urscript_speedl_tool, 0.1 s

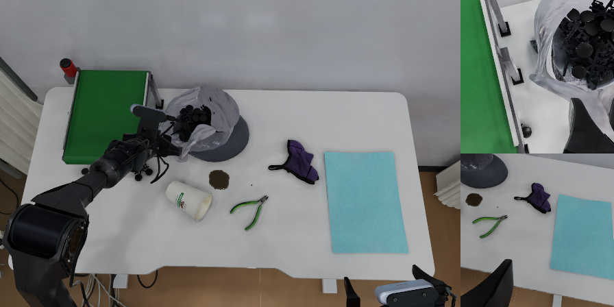R 281 761 48, -9 66 75, 98 -5 17, 125. L -180 904 399, 16 83 53, 96 -1 -27, 27. Camera 1116, -1 93 37, 100 1 0

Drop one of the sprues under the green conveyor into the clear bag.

speedl(in_tool([0.000, 0.000, 0.000, 0.00, 0.00, 0.00]), a=5) # right
rq_move(0) # right
speedl(in_tool([-0.090, -0.103, -0.044, 0.15, 0.16, -0.18]), a=5) # left
rq_move(198) # left
